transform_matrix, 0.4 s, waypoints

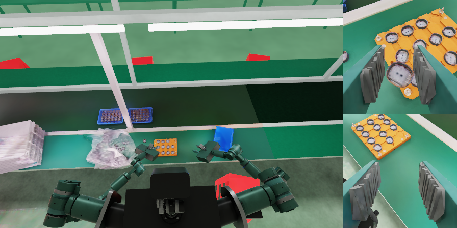R 416 -199 175, 49 54 -69, 74 -67 0, 39. L 482 112 95, 64 -37 -68, -50 -87 0, 28. Camera -137 1 1440, 56 -2 -82, -5 -100 -1
right matrix: 0.459 0.743 0.488 0.416 0.512 -0.670 0.538 -0.199 0.727 0.003 -0.687 0.175; gripper: 0.039
left matrix: 0.590 -0.497 0.637 0.482 -0.336 -0.868 -0.367 0.112 0.734 0.002 -0.679 0.095; gripper: 0.028

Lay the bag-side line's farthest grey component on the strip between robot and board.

right matrix: 0.459 0.742 0.489 0.416 0.511 -0.671 0.538 -0.199 0.727 0.003 -0.687 0.175; gripper: 0.037
left matrix: 0.554 -0.572 0.605 0.409 -0.388 -0.820 -0.420 0.052 0.737 -0.002 -0.676 0.068; gripper: 0.000
